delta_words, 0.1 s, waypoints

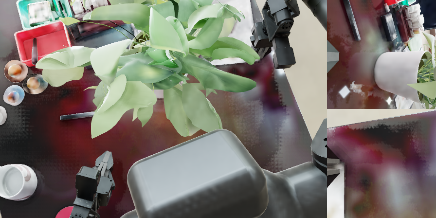R 279 1129 406, -5 98 -18, -99 -7 -12, 9. L -144 1041 89, 21 57 79, 97 0 -26, 0. Camera 1153, 0 98 21, 100 0 0

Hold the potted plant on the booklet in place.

R left 2 up 1 away 6 tipaway 0 close 9 L left 1 tipaway 0
